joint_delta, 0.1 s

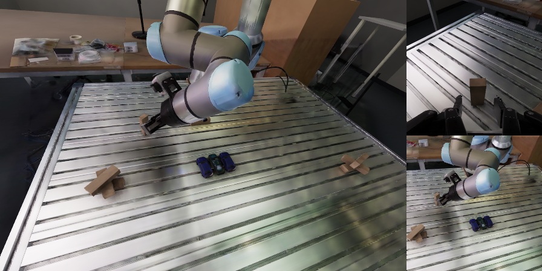R joints 55 -73 126 -129 -133 -68, 306 -271 73, -55 -46 -70, -64 77 0, 46. Camera 688 -270 415, -64 29 -72, 29 95 12

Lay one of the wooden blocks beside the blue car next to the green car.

R477520523439495471501
